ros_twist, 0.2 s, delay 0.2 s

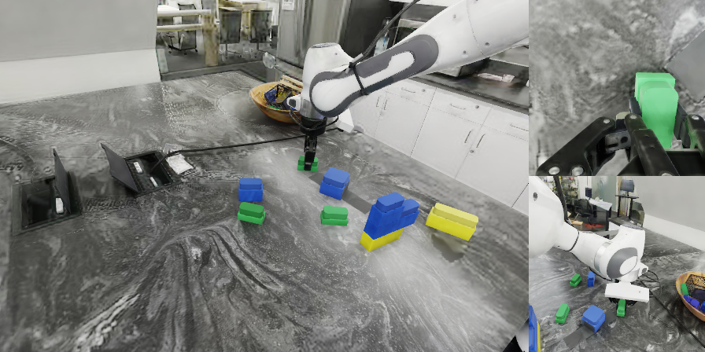R 660 -144 19, -1 -2 -100, -42 91 -2, 31. Camera 375 574 499, 43 -70 -57, -84 -55 4

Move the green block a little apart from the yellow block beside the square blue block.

twist: {linear: {x: 0.004, y: -0.001, z: 0.001}, angular: {x: 0.02, y: 0.00, z: -0.01}}
gripper: {position: 0.000}
